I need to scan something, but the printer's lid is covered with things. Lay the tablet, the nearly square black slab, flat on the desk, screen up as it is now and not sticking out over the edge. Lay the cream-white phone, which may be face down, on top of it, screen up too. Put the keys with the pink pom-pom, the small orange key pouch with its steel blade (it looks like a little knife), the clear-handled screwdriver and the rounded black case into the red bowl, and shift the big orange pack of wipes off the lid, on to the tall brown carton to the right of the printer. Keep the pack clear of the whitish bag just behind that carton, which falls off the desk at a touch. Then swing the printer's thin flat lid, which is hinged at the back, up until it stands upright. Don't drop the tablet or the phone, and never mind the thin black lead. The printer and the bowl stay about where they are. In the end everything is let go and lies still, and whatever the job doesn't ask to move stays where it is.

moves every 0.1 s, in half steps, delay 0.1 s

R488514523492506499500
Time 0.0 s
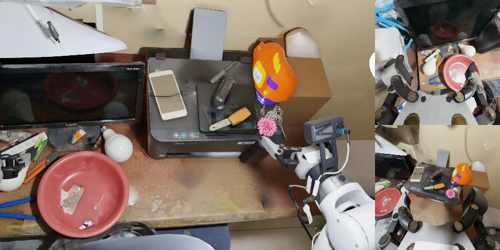C562 R578660337466528590594499535121e596708240 L435684325505556583600500494121e399697220

R478528547485514500500
R465532557483514499500e539468527
R474518535489506500500e551466508
R483522534487508495500
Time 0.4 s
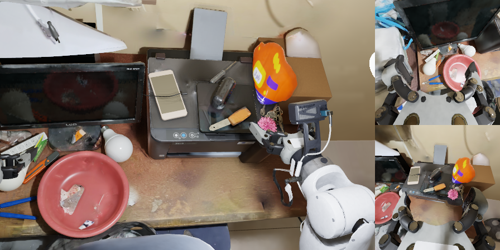C562 R573666345474537589596503527121e599704244 L435684325505556583600500494121e399697220

R480528548484514497500
R467532558484514497500e519458552
R478516536490508498500e531460528
R485518535489508495500
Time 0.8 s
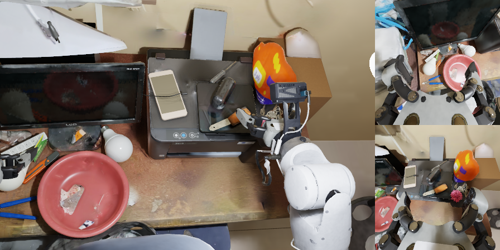C562 R569671354483546587598505517121e602698252 L435684325505556583600500494121e399697220

R480526548486514498500
R467532558483514499500
R474516535489508500500e505462539
R476516536488510502500e507456540
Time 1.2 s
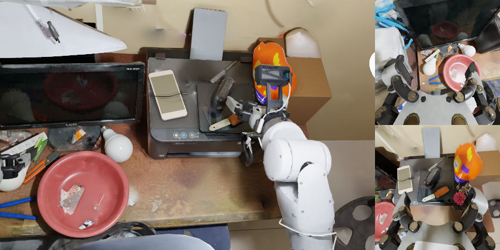C562 R564677363490555583599506508121e601693261 L435684325505556583600500494121e399697220

R485524550484516496500
R473528554482514497500
R468526550480516500494
R473524543480518500494e466450555
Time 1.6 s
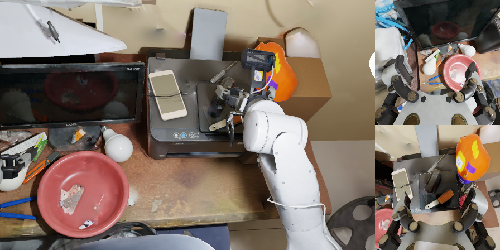C562 R561683373501565576600504495119e597685270 L435684325505556583600500494121e399697220

R474518535483514499500e477450545
R488512528481516499481
R491514522480518500482
R489508515485514500488
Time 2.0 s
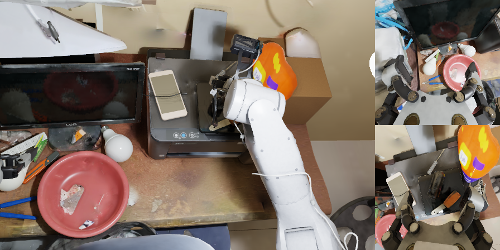C562 R558688378509576565598504482100e592675279 L435684325505556583600500494121e399697220

R498506510484516496480e501420529
R502506510482518497482
R509500510484516496489
R503496508493510497500
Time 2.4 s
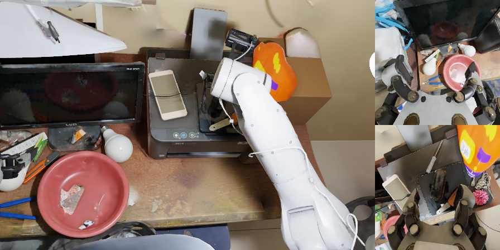C562 R557691380516583553596500471081e589662284 L435684325505556583600500494121e399697220

R501500507493508497482
R498506504487512499482
R498506506487514499488
R500502506488512497500
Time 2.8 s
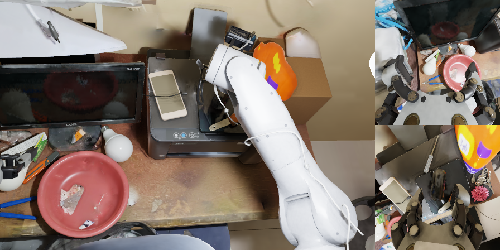C562 R557692381521587545593497464063e585655287 L435684325505556583600500494121e399697220

R498500504492508499500
R500496504
R499498502
hold
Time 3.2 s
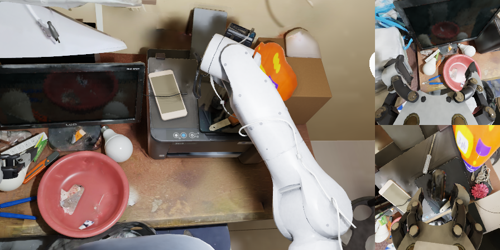C562 R557692381522588541592495461063e581652288 L435684325505556583600500494121e399697220

hold
R501516498500502500500
R503528499502504501500
R503530497
R503524497
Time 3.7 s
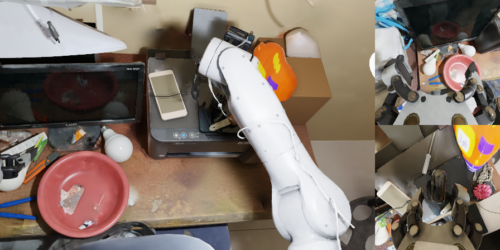C562 R557696381523588542591495460063e582653288 L435684325505556583600500494121e399697220

R501522498e503504499
R501520498
R504516500
R502514501
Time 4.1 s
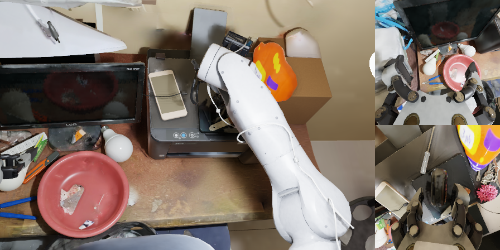C562 R557699381523588542591495460063e582655288 L435684325505556583600500494121e399697220

R501510498
R500508500
R498510499
R500514500
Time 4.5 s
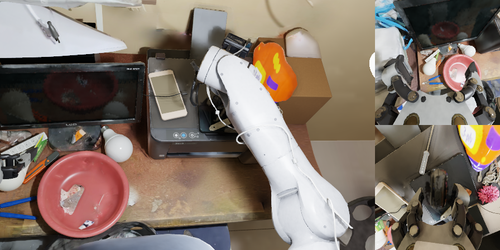C562 R557701381523588542591495460063e582656288 L435684325505556583600500494121e399697220

R500510500
R499504497500502500460
R498500499500502500460
R494504498499500502460
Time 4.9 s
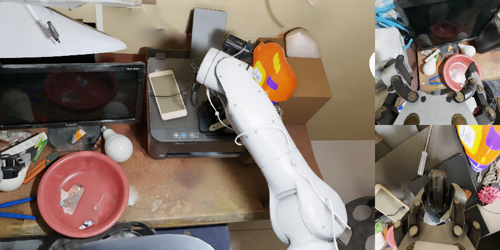C562 R557702381524588542591495459040e582657288 L435684325505556583600500494121e399697220

R496504498497498501462
R498504499497500501462
R499504497499500502462
R499504497
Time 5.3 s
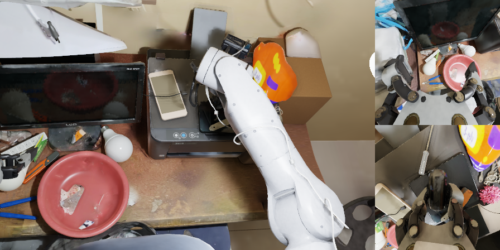C562 R557702381524588542591495459039e581658288 L435684325505556583600500494121e399697220

hold
hold
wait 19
R499468493498486499490
R497432488498470499490
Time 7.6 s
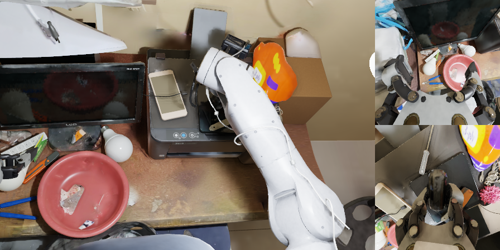C562 R556702380521589541593495463039e584657287 L435684325505556583600500494121e399697220

R482432481505464498490
R468456469509464499490
R453482456506462500490e552494481
R450492453504462500490e547492481
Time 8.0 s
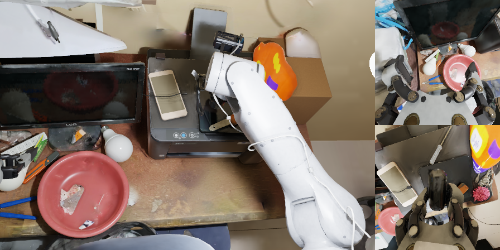C562 R549693373508588548599497489039e591655285 L435684325505556583600500494121e399697220

R476494475503478497490
R472494473504478500490
R457494462506466500490
R469496472504476500490e522488490
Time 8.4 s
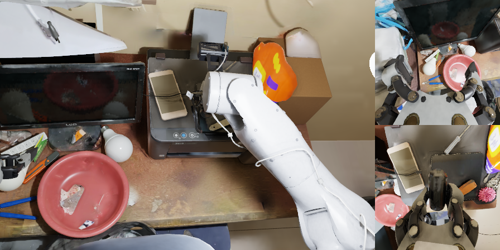C562 R541692366498586551599496510039e597655282 L435684325505556583600500494121e399697220

R470496472503480499490e521480491
R461494464505472498490
R465494470504476500490
R466500468503478499490
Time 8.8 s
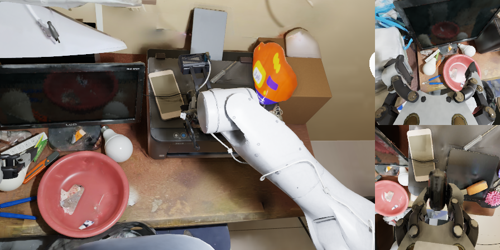C562 R534693360490586551596496526039e601654281 L435684325505556583600500494121e399697220

R455498462503472499490e510488496
R454500461502474501490e508484497
R459500463503478499490
R452502458501476498490
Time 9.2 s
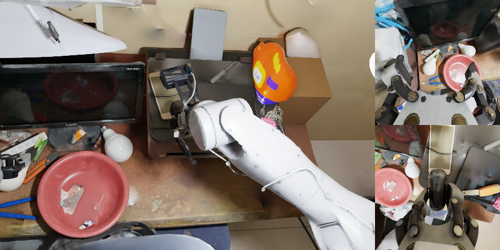C562 R525693352481585549590496542039e602653280 L435684325505556583600500494121e399697220

R446504453501472498490
R444512453499472497490
R443516454499474497490e488492508
R445518455498476499490e488490508
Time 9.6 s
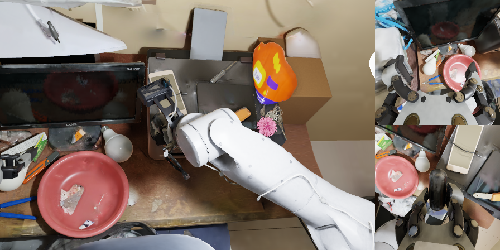C562 R514696342473586543581496559039e600654281 L435684325505556583600500494121e399697220

R448524463501476498490
R448534469501478498490
R452540469499480497490
R456548475499482497490
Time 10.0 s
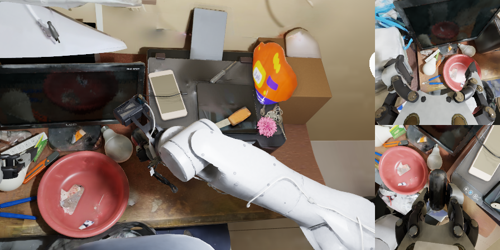C562 R504702335468587538571495570039e597655282 L435684325505556583600500494121e399697220

R458554482499484497490
R459562485497484497490
R458562487499486497490
R458562487499488497490
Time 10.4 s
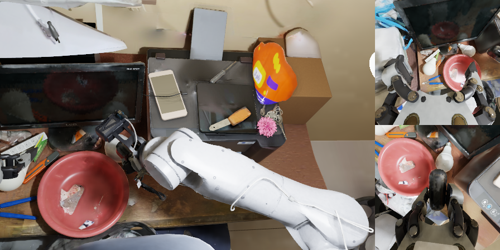C562 R496714333465587534563495577039e592659284 L435684325505556583600500494121e399697220

R456562486498486499490
R471538492498492499490
R469536491499496497490
R454540491
